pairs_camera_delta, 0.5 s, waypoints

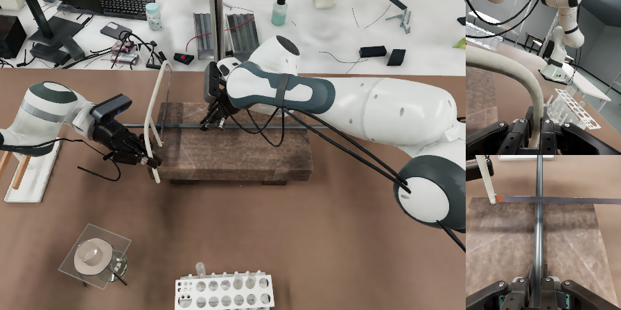R -82 -90 999, -59 45 67, -1 -83 55, 14. L -200 17 863, 85 52 -13, -39 43 -81, 12. Camera 932, 2 -55 -83

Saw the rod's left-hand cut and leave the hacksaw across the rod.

R: position x=+0 y=+1 z=-1 grip=-14 | L: position x=+1 y=+91 z=-66 rotation rx=+0.1 ry=-0.1 rz=+0.2 grip=-12
